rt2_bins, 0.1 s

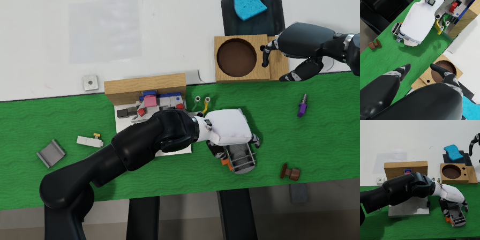R 527 -182 208, -34 36 -87, 72 69 1, 33, tips 6 93 173, 8 145 187, -6 94 121, -25 98 124, -43 98 120. L 379 -118 34, -47 -15 -87, 26 -97 2, 68, tips 4 102 166, 4 190 165, 14 113 108, 34 116 106, 51 119 104. Camera 306 23 1218, 13 -1 -99, -5 -100 0

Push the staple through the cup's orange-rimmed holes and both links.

0 128 128 128 128 128 128 164 128 128 128 128 128 128 128 128 128 128 128 128 128 128 128 128 128 128 129 129 127 171 128 130 128 128 121 130 128 128 128 128 128 128 128 128 128
